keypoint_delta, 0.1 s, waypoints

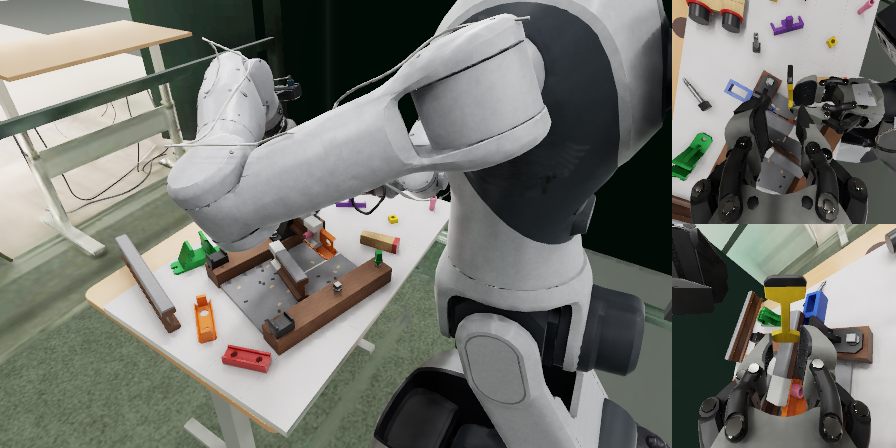R -43 521 851, -91 26 33, 42 65 64, 25. L -79 447 852, 35 80 49, 92 -20 -33, 24. Camera 698, 0 60 80, 100 0 0

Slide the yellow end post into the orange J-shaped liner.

R493503494510509516488475484 L501500500496501502504499499
